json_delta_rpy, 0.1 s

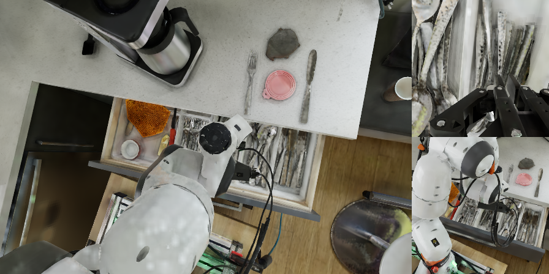R 391 -83 -91, -1 -1 -100, -25 97 -1, 12. Camera 384 -153 753, 1 18 -98, 33 -93 -16

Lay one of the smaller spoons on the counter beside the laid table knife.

{"arm": {"position": {"x": -0.5, "y": 0.2, "z": -4.8}, "rotation": {"roll": 0.2, "pitch": 0.0, "yaw": 0.0}, "grip": 0.15}}
